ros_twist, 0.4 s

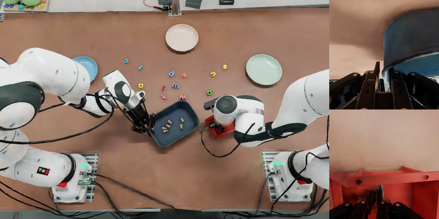R 211 -222 30, 6 -20 -98, 32 -92 21, 13. L 164 140 58, -60 -45 -66, 49 -86 14, 17. Camera -50 57 1034, 33 1 -94, -1 -100 -2

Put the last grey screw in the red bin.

right_twist: {linear: {x: 0.000, y: -0.002, z: 0.052}, angular: {x: 0.00, y: 0.00, z: 0.00}}
right_gripper: {position: 0.017}
left_twist: {linear: {x: -0.002, y: 0.001, z: -0.001}, angular: {x: 0.00, y: 0.01, z: 0.00}}
left_gripper: {position: 0.040}
